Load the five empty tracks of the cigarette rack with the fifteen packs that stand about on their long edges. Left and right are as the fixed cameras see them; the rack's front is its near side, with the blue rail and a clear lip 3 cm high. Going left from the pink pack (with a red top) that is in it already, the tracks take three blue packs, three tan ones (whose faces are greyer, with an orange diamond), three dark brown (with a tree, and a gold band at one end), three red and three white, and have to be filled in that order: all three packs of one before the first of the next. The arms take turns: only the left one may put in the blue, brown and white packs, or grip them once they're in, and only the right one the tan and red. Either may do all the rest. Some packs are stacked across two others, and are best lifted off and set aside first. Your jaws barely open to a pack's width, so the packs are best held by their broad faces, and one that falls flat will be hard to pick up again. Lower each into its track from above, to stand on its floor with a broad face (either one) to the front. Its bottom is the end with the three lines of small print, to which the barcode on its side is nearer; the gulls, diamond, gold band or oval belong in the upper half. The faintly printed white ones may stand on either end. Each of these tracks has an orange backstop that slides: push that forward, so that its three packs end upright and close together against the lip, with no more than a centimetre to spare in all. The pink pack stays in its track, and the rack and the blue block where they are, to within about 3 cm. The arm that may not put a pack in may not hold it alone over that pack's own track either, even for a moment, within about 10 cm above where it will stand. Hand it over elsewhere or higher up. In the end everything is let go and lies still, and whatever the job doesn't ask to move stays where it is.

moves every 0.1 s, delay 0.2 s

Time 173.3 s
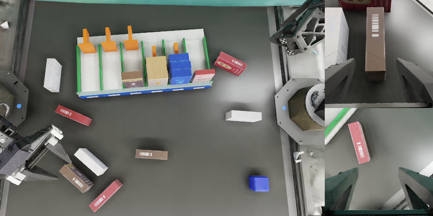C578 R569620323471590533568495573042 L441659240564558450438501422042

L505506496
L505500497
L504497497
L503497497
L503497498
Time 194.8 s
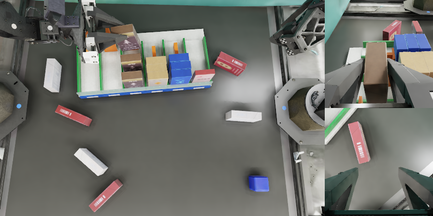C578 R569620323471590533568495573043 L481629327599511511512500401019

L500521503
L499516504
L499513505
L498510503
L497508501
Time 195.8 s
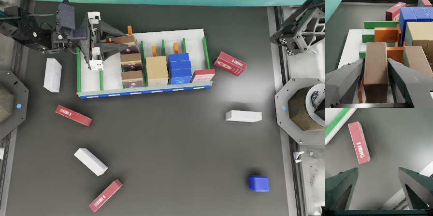C578 R569620323471590533568495573043 L480643329599510512512499401019

L504507499498501508490
L507504499499501509490
L508502499499501508490
L506501499500500505490
L503500498
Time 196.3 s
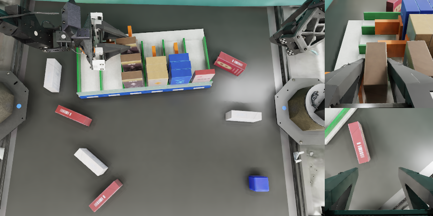C578 R569620323471590533568495573043 L481645329598517512512498401019

L502499499
hold
L502499498
L502499498
hold
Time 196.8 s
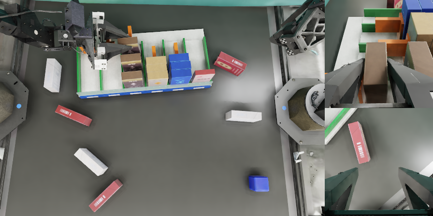C578 R569620323471590533568495573043 L482646329597521512513498401019

hold
hold
hold
L500500499500501500514
L500499499500501500514
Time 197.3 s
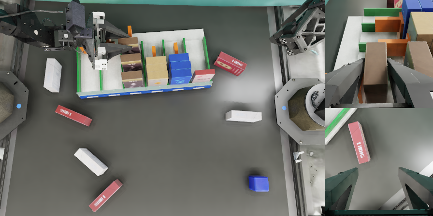C578 R569620323471590533568495573043 L482646329597522512513499401019

L500499500500500500510
hold
hold
L500498501
L500498500
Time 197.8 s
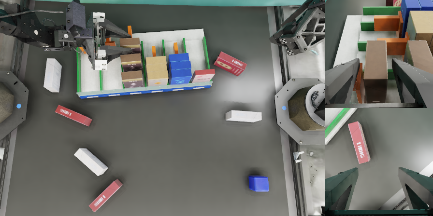C578 R569620323471590533568495573043 L482646329597522512512499401032

L498493500
L496488500
L492481500
L488477499
L487481504503497504500
L488488507506494507500
L491497513511489514500
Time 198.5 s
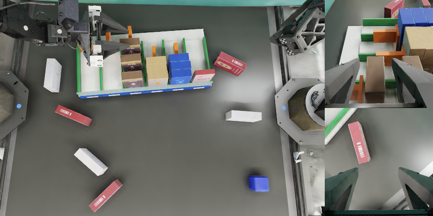C578 R569620323471590533568495573043 L481637329597521511512500401032

L493501517514486520500
L496505519511486525500
L499505522508486527500
L500507526501487529500
L501508524496488528500
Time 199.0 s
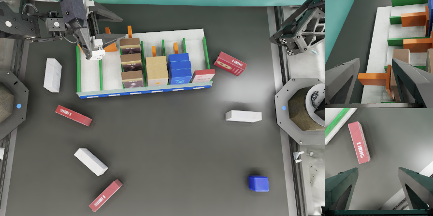C578 R569620323471590533568495573043 L477635336585541532525523406032

L500505518495493521500
L501510517490498519500
L503512518482498517500
L504516522473499516500
L503516524469501514500
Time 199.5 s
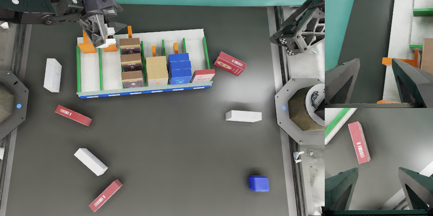C578 R569620323471590533568495573043 L476638344561569539524530408032

L503515521470504508500
L503515518472507503500
L504515513477506499500
L503515511482505497500
L503520507489503497500
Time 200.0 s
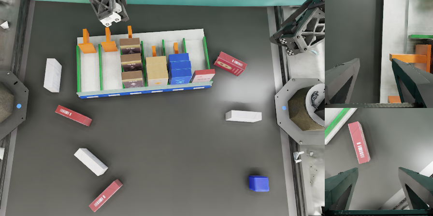C578 R569620323471590533568495573043 L477646352550587502516494401032

L501527504495501499500
L501524502
L500520501
L499513499
L498508498
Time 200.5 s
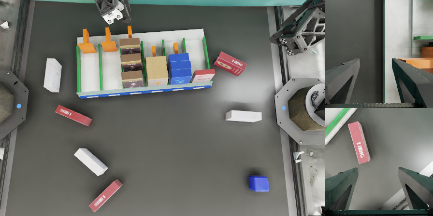C578 R569620323471590533568495573043 L478654354552585491512482402032

L498505494
L499504489
L499504482
L501500477
L502498474
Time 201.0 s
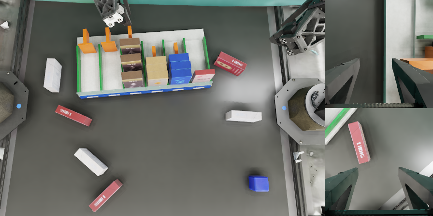C578 R569620323471590533568495573043 L478658353551585491513482403032

L502498472
L503498470
L503498470
L502498473
L502498476
